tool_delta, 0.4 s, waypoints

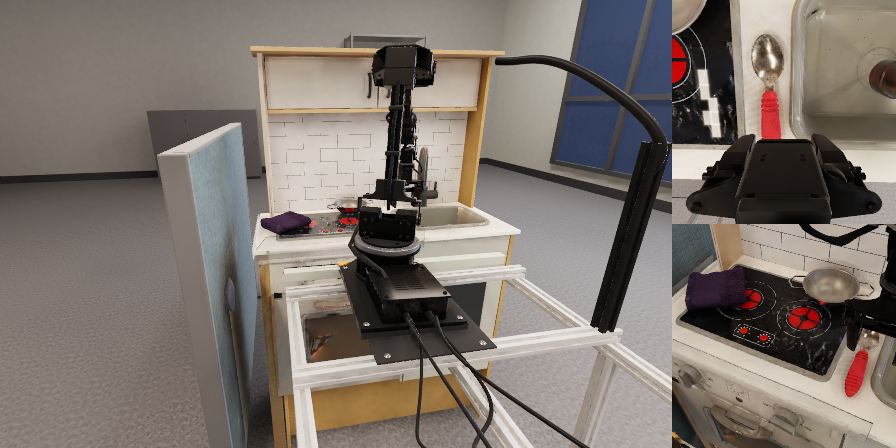R 172 236 837, -1 100 0, 98 1 20, 49. Camera 364, 0 33 94, 100 1 0

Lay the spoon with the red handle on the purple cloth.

R500488505500500498501
